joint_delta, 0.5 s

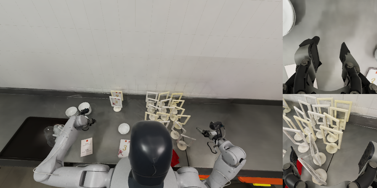R joints -91 -52 154 -122 0 -26 79, 356 -444 346, 90 37 -25, 38 -93 -3, 121. L joints 72 -12 -80 -97 -4 22 -60, 449 465 131, 45 -10 -89, 24 -94 23, 35. Camera -60 35 1157, 65 -1 -76, 3 -100 3

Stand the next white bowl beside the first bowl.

L459494500695513468483501
